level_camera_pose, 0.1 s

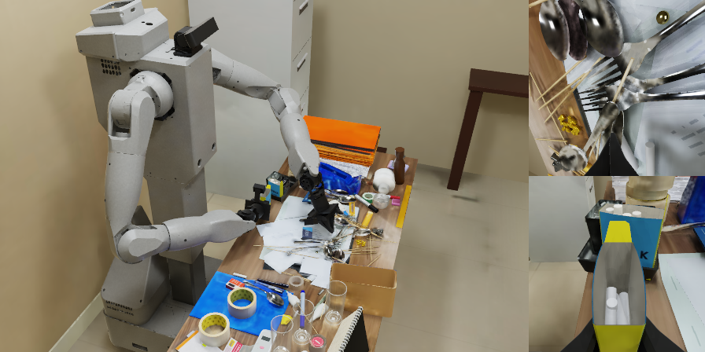R 1 1271 1665, 33 29 90, 94 0 -34, 25. L 249 1256 1482, 39 87 -30, -73 49 47, 0. Camera 1310, 0 56 83, 100 0 0
R500818666533529590594500466025 L562814620539587470427549547000

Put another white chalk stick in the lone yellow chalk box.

R500818666533529590594500466022 L562814621534589470424545547017
